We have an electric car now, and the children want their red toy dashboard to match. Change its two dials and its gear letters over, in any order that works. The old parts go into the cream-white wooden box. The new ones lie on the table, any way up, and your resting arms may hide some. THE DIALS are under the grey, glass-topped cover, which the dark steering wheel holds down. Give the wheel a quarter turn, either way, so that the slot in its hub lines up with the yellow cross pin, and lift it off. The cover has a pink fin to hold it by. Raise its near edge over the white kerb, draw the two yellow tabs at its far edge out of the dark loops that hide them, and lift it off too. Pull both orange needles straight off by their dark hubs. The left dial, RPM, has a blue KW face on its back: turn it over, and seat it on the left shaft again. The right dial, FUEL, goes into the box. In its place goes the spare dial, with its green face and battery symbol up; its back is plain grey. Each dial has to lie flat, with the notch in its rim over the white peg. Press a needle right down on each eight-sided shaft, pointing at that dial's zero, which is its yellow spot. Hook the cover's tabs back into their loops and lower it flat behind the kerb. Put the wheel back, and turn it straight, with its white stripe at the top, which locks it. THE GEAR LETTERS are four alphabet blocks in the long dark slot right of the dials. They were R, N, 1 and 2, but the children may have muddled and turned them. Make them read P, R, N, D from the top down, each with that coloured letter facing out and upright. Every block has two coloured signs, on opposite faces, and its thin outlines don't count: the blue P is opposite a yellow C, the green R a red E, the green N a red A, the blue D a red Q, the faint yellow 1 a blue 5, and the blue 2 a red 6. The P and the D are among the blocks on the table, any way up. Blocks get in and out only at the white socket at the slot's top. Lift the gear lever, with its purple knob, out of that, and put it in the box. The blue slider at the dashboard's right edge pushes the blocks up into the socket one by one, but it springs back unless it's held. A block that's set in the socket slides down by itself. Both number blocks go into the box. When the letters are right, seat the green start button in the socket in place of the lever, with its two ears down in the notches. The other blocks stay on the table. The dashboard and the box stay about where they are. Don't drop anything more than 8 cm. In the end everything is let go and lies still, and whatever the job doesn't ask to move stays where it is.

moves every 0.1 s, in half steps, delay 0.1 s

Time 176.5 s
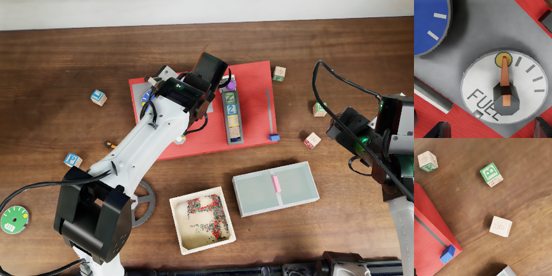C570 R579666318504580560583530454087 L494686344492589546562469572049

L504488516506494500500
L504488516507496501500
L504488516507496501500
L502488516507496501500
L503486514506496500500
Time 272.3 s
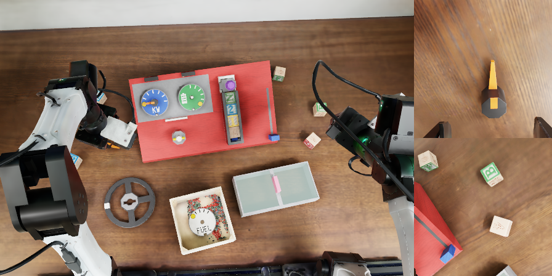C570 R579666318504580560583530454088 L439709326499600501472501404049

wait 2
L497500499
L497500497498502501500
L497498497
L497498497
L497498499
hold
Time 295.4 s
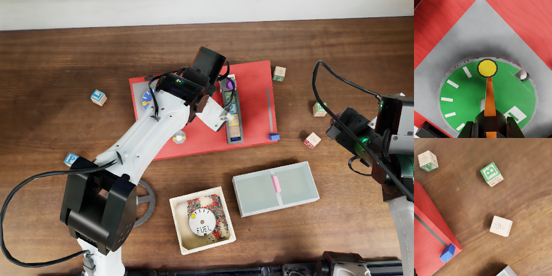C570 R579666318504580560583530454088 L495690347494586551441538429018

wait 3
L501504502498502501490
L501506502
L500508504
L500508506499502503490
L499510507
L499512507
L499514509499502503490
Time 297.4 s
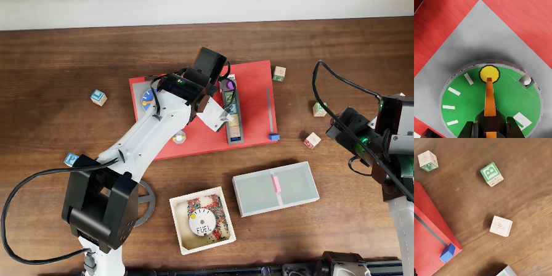C570 R579666318504580560583530454088 L496691348494586551438537430018

L503504501
L504502498
hold
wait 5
L501504502499498498490
L498508505
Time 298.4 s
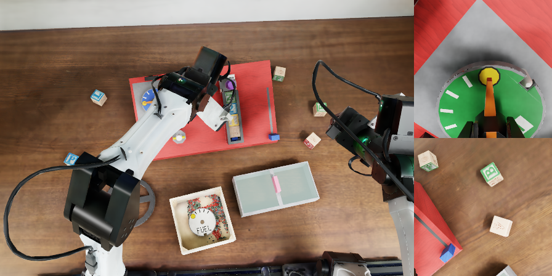C570 R579666318504580560583530454088 L496692349493586550438536430018

L498510505
L500512504
L500516506
L500516506
L500514504
L500514504
L501510502
L500508500
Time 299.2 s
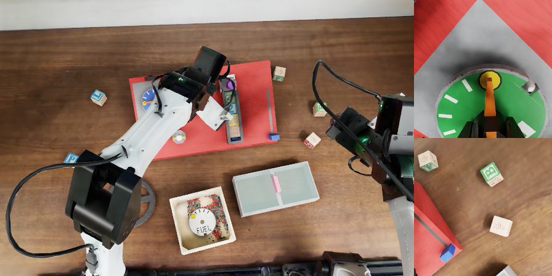C570 R579666318504580560583530454088 L496693350493586550439536430018

L502506499
L500506500
L500506500
L500506500
L500506500
L500506500
L500506500
L500506500
L500506500
L500506500497500499523
L500506500497500499523
L499504498497500499517
L492500497
L490498497
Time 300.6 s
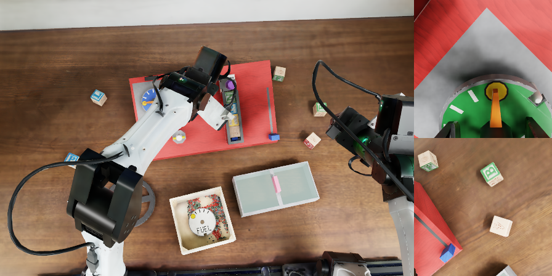C570 R579666318504580560583530454088 L497694350496587550439537430039

L490498497
L492498497
L491498499
L494484496
L494474491
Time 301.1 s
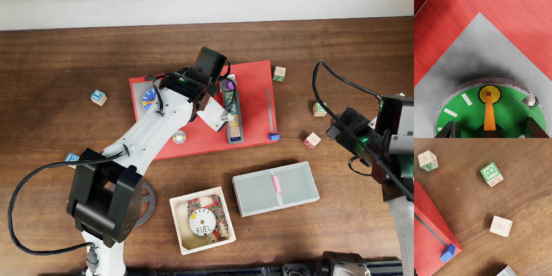C570 R579666318504580560583530454088 L497694349495588548439536429039

L497464488
L501450493509498501500
L504448498513498499500
L504446500513500499500
L503448503513500499500
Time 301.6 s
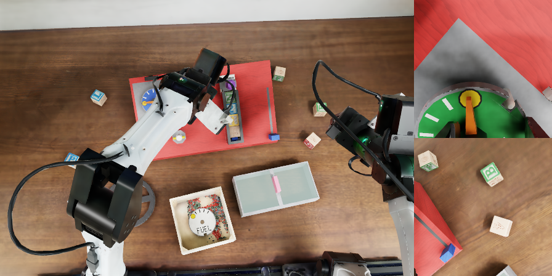C570 R579666318504580560583530454088 L496695347494589545439532427039

L503446503513500499500
L503446503513500499500
L503446503513500499500
L502448504513500499500
L502454506513500499500
L501468508511500500500
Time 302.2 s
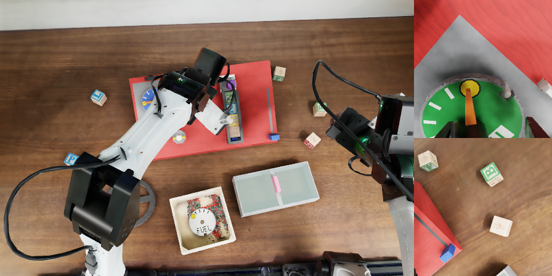C570 R579666318504580560583530454088 L495692346494589546439533428039

L504484509506500500500
L507496508
L507500506
L505504502
L504508500
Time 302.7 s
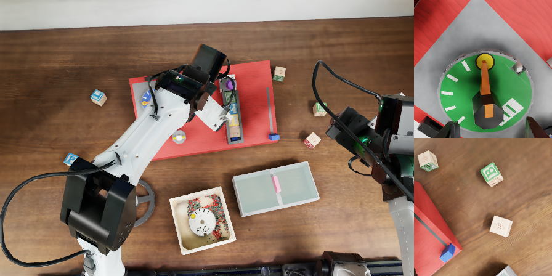C570 R579666318504580560583530454088 L495688347494587549440536429039

L503508501
L503508501
L502508499
L502508499
L502508499
L500508500
L500508500
L500508500497500499461
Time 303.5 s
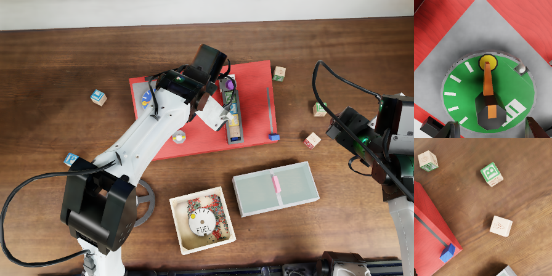C570 R579666318504580560583530454088 L495688347494587550440536429039

L500508500498500501461
L500508500498500501486
L500506500
L500506500
hold
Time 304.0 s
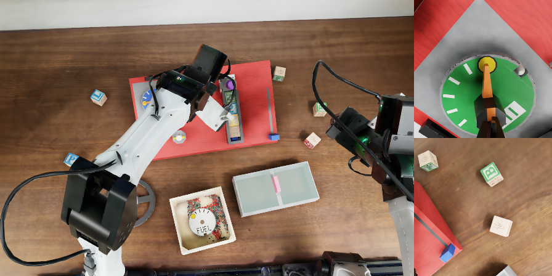C570 R579666318504580560583530454088 L495689347494587549440536429000

L499506503503498501500
L497510508505496502500
L497516508
L492524501498498505500
L492524497496498506500
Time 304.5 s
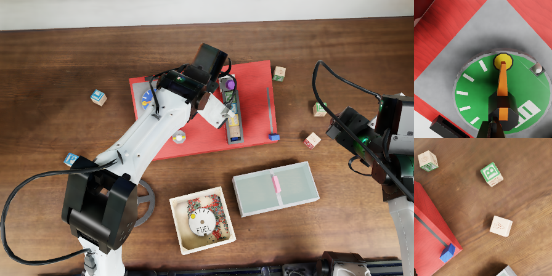C570 R579666318504580560583530454088 L496688349495585552440539430000

L491522495495498504500
L491520493495498504500
L491520493495498504500
L491520493495498504500
L491520495495498504500
L491518495497498503500
L491518495
L491518493
L493518492
L495518493
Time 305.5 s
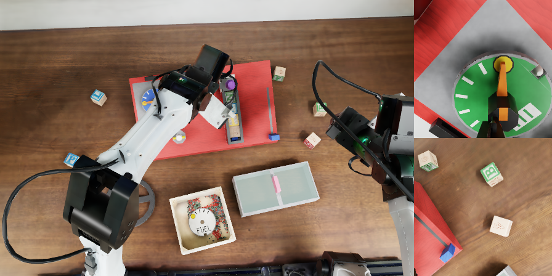C570 R579666318504580560583530454088 L496689349493584553440539430000

L494518491
L497518493
L497518493
L496518491
L497512486
L495506483494500500500
L494506481
L494506481
L492510481
L491514484
L490516487
L490520487494500500500
L491522489494500500500
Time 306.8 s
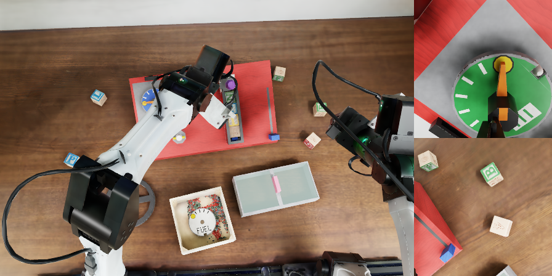C570 R579666318504580560583530454088 L496689349493584553440539430000

L493524488494500500500
L493524488494500500500
L491524489492500501500
L491524489492500501500
L491524489492500501500
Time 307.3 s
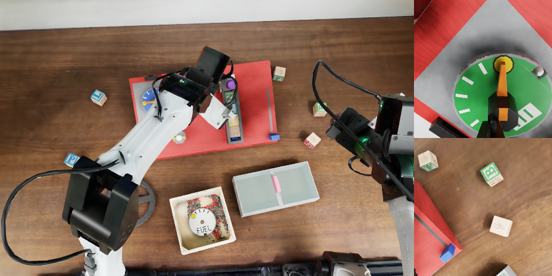C570 R579666318504580560583530454088 L496689349493584554440540431000

L491524489492500501500
L491524489492500501500
L491524489492500501500
L491524489492500501500
L491524489492500501500
L491524489492500501500
L491524489492500501500
L491524489492500501500
L491524489492500501500
R527490491500510500500 L495502483492500501500
R554478484500522500500 L499482477492500501500
R568470481502526499500 L504466472494500500500
R573476488506528500500 L510450483500498494500
R578494490506530500500 L522434491506496489500
R574506491504528500500 L525430492510494487500
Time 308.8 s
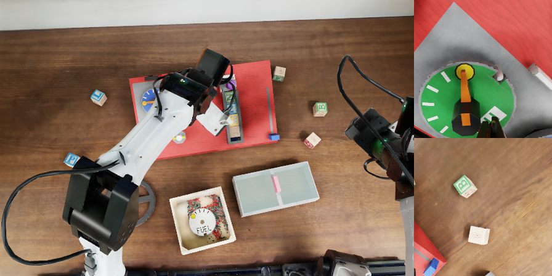C570 R591665315514581558575530441088 L495690344489588546440531427000

R545510495502518499500 L537434489508484477514
R517514495498506501500 L548438485507472469506
R506514498 L559440485506462463500
R506512498 L562452483504458462500
R504512498 L562466481501454461507
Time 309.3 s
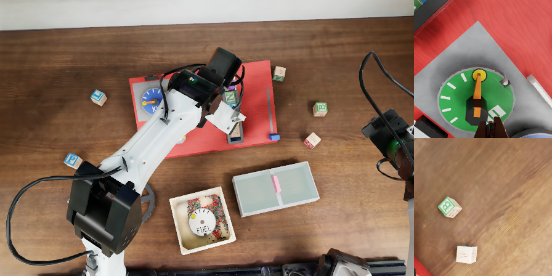C570 R598664315519579558569531435088 L500685341490589545453536419003

R504512498 L561476480497452460507
R502510499 L560478478495452461507
R502506499 L563474479496452458500
L562474477497450460505
L561474475495450461500
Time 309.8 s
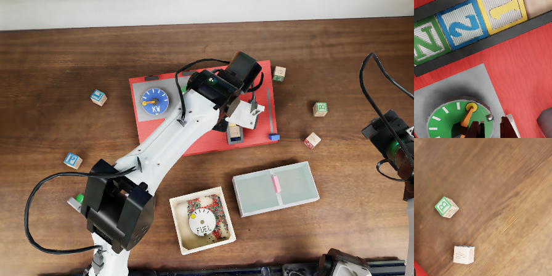C570 R599666314520580557569530434088 L510686336492592539485537408012

L560478473494450464505
L560478473494450464500
L558478472492448464505
L558478472493448466500
L557478470493448466505
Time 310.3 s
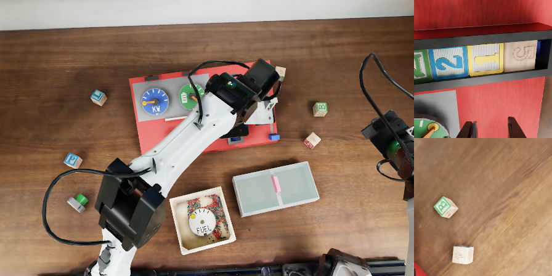C570 R599666314520580557569530434088 L518687330494595531519532407019

L558480468492448469500
L555480467490446470500
L555480467491446471500
L553482465491446471506
L553480465491446473506
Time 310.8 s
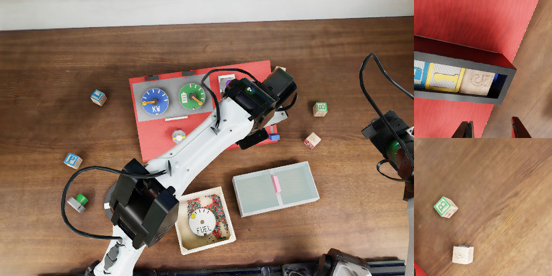C570 R599666314520580557569530434088 L527689324496597524551523417025

L552480464490444476506
L552482464490444476500
L550484463490444476505
L547484461489444479500
L547482461490444480505
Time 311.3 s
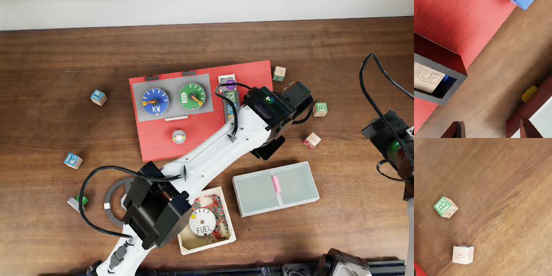C570 R599666314520580557569530434088 L534691317496599516577513437034

L549484461490444480500
L546486460489444483505
L544486458490442485500
L542488459490442485500
L541488457490442487500
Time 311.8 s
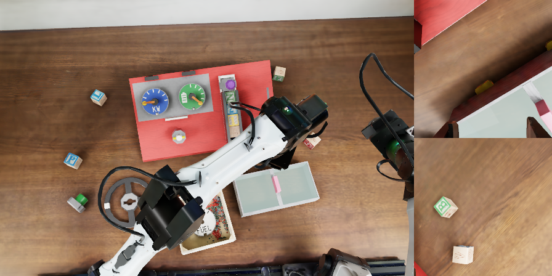C570 R599666314520580557569530434088 L541694310496600509594507466040

L540488456488442487500
L540490456491442489500
L538492456492444490500
L534492460493450492500
L528488469493458492500
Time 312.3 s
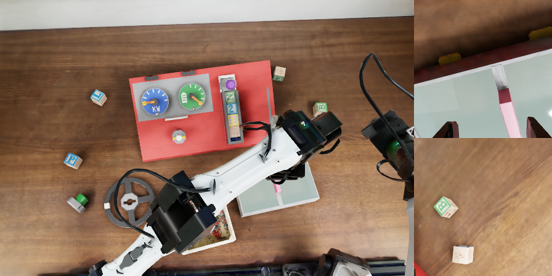C570 R599666314520580557569530434088 L546697302495600502600505499040

L523490478494468491500
L520490485496476491500
L516492487497484493500
L514498486497488493500
L514504486498490494500
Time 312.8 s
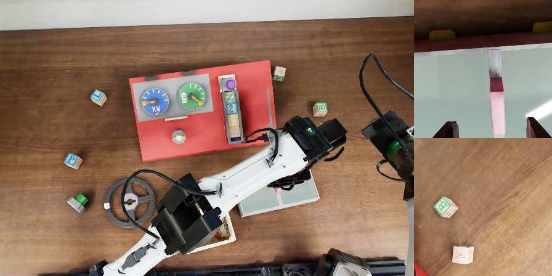C570 R599666314520580557569530434088 L548699299496600499599505517040

L510506481497492497500
L508502484497494497500
L507498486496496495500
L506494489496498495500
L506492489
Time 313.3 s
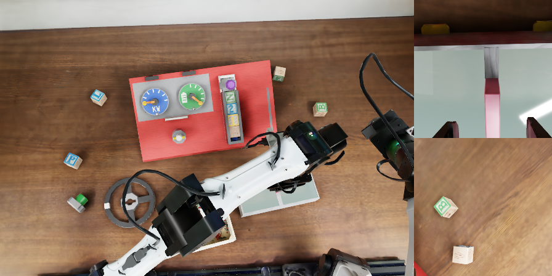C570 R599666314520580557569530434088 L549702298496600498598505521040

L505490491
L505490491
L506490493
L504488494
L503488497
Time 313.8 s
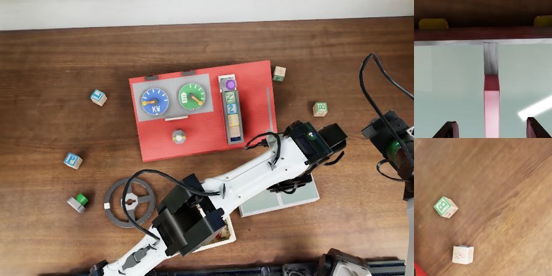C570 R599666314520580557569530434088 L549702297496600497598504521040

L502490499
L502490499
L501490502
L501490502
L501490502
L501490502
L501490502
L501490502
L501490502
L501490502
L501492502
L501494502
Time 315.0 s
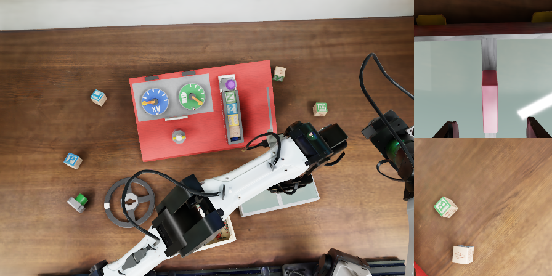C570 R599666314520580557569530434088 L549701297497600496598503521040

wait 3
L500508500
L501518502
L500528500502500499500
L495534498
L491530495
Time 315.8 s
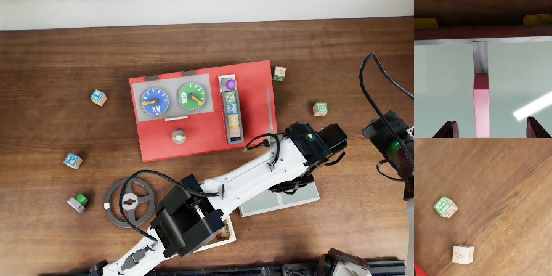C570 R599666314520580557569530434088 L550702297500600498598501521040

L492526497
L495524498500500500500
L495526498
L492520497
L492520497
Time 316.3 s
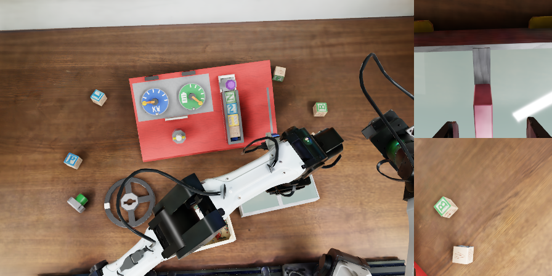C570 R599666314520580557569530434088 L550706297500600498598500521040

L495522498
L495520498
L493516499
L493514499
L493514499
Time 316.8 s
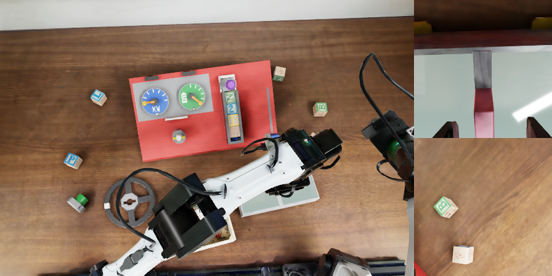C570 R599666314520580557569530434088 L550707297500600498598500521040

L493514499
L495514498
L495510498
L496508500
L498506501
hold
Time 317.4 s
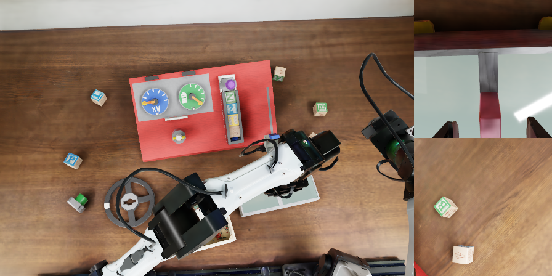C570 R599666314520580557569530434088 L550709296499600498598501521040

hold
hold
L501502502500500500460
L501500502500500500460
L501500502500500500484
L501502502500500500489
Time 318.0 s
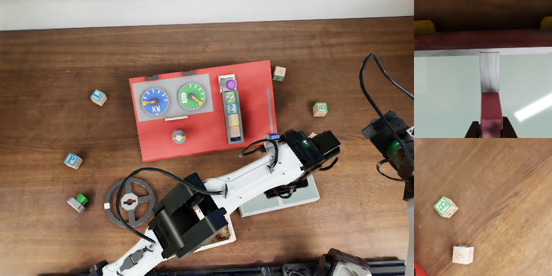C570 R599666314520580557569530434088 L549709296499600497598501521011

L500502500500500500489
L500500500500500500489
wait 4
L500476500
L501450502502500499490
L501416508506500493490
L507394517511500485490
L496378521514500481490
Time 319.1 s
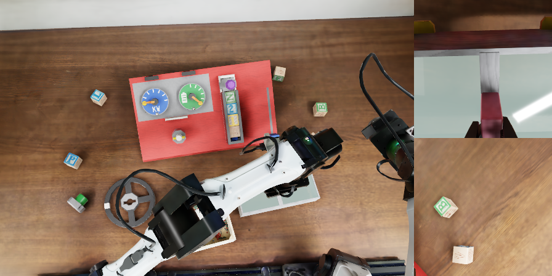C570 R599666314520580557569530434088 L549704296498600497598503521011

L489364526518500480490
L476362536520500479490
L464370545520500481490
L450382546523500486490
L443390547523500488490
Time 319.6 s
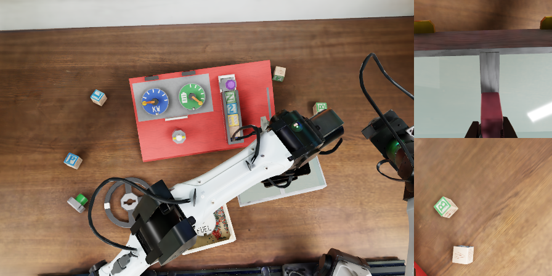C570 R599666314520580557569530434088 L545684299507600503598492521011

L435394548524502490490
L427398549523502493490
L419406550524502497490
L416412549525502498490
L417422547526502500490
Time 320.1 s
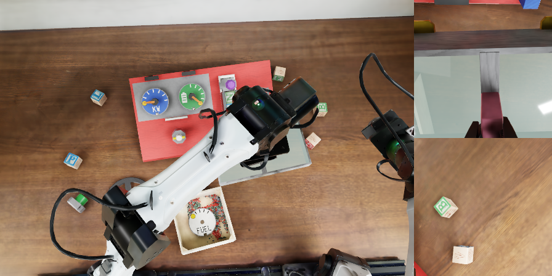C570 R599666314520580557569530434088 L532668307512598513597486520011

L413432542524502501490
L429452531519502503490
L426464530516502508490
L425472533515502511490
L432478530515500509490
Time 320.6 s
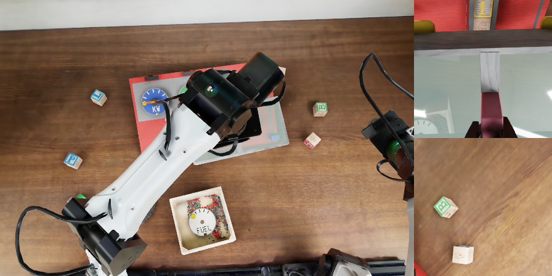C570 R599666314520580557569530434088 L518658314512596524597483517011

L425478533515500511490
L419478535517500510490
L429482531515500511490
L424490535514500514490
L423500538512502514490
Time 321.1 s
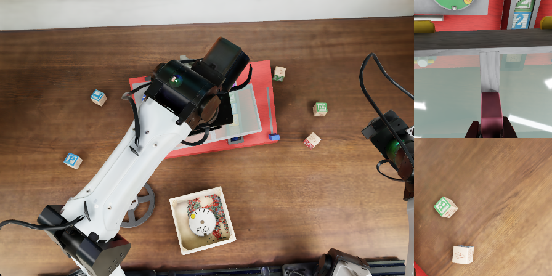C570 R599666314520580557569530434088 L505656321508595530598487517011

L432502534512500513490
L433512536509500516490
L436522539509502516490
L443520534508500514490
L445532533503500514490
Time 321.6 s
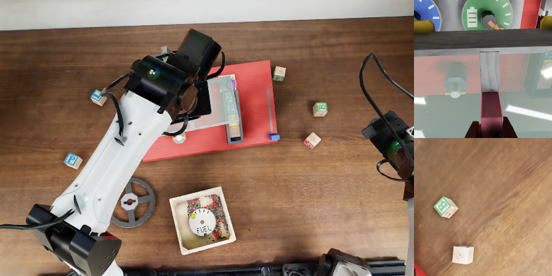C570 R599666314520580557569530434088 L494661328502594533598492517011

L452540537503500512490
L461538531500500511490
L468546528498500512490
L477552529496500510490
L481558527494500511490
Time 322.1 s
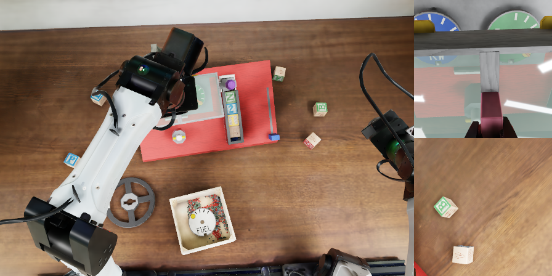C570 R599666314520580557569530434088 L488667334499594535599495516011

L480552521493498509490
L483544518495498509490
L483538518497498508490
L484538519497498508490
L483540518497498508490
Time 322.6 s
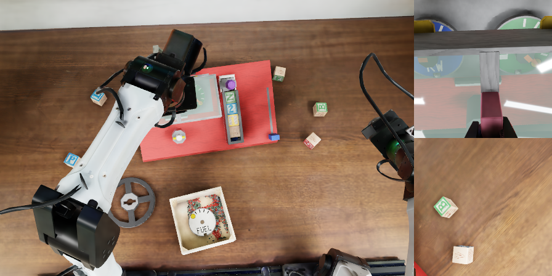C570 R599666314520580557569530434088 L487673337498594534599497515011

L485538517496498506490
L484536515496496506490
L484536515496496506490
L486534512496496506490
L487528510496498506490
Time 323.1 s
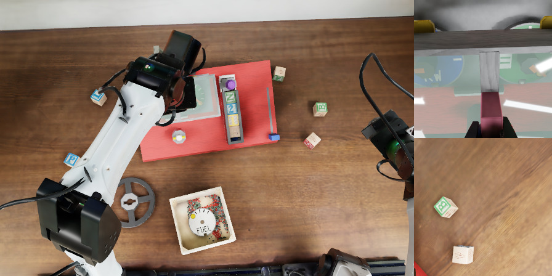C570 R599666314520580557569530434088 L487676339497594534599497515011

L486524508496498506490
L486522508498498505490
L488522507498496505490
L487520505496496506490
L489516505498498505490
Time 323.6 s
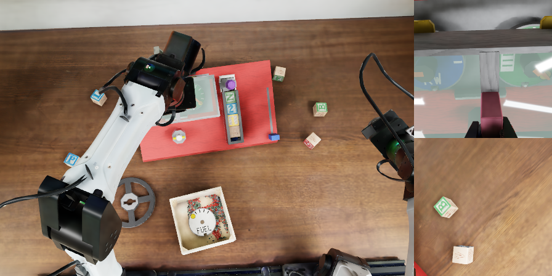C570 R599666314520580557569530434088 L487678340497594533599498515011

L491510504
L494502502
hold
hold
hold
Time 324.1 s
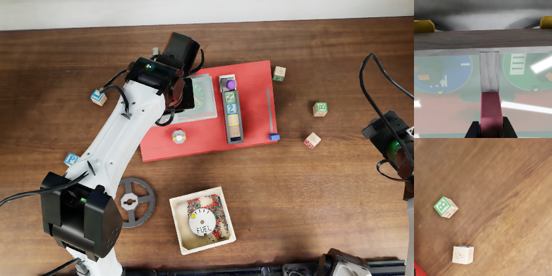C570 R599666314520580557569530434088 L485680340494594532599500516011

hold
L501502502
L500506504
L499508507
L497512508
L497512508496500502490
L497510508
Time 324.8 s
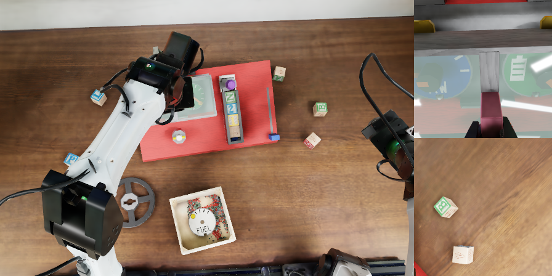C570 R599666314520580557569530434088 L485681342494594533599500516011

L499504507
L500496506
L502490506
L502490506
L502490506
L502490506
L502490506
L502490506
L502490504
